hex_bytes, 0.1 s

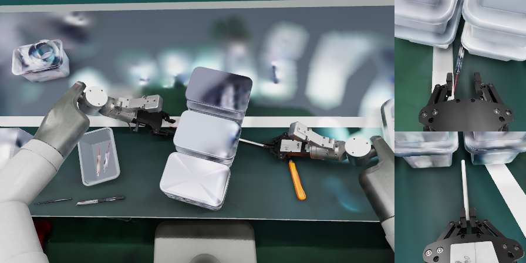R 200 823 262, -83 51 24, 28 0 96, 6. L -121 803 327, 77 63 -5, -5 -1 -100, 34. Camera 849, -3 93 36, 100 4 0

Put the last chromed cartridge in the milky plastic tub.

800800800800800800FFF8077F281D7C3800825846
